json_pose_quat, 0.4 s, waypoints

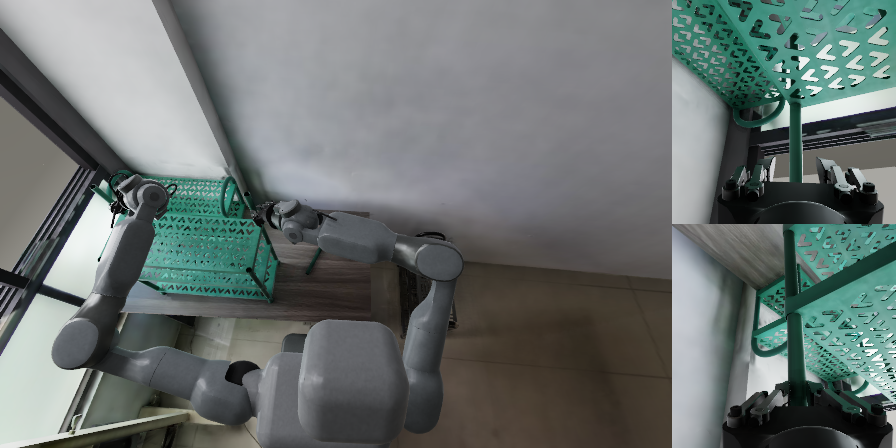R 534 279 528, 49 61 -62, -78 62 0, 18. L 513 698 577, 31 72 -62, -92 40 0, 46. Camera 25 -3 1383, 48 0 -88, 4 -100 2
{"right": {"position": [0.534, 0.279, 0.528], "rotation": [0.394, -0.391, 0.811, 0.188], "gripper": 0.018}, "left": {"position": [0.513, 0.698, 0.577], "rotation": [0.366, -0.493, 0.752, 0.241], "gripper": 0.046}}

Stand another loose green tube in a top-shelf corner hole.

{"right": {"position": [0.535, 0.279, 0.517], "rotation": [0.393, -0.391, 0.811, 0.188], "gripper": 0.000}}
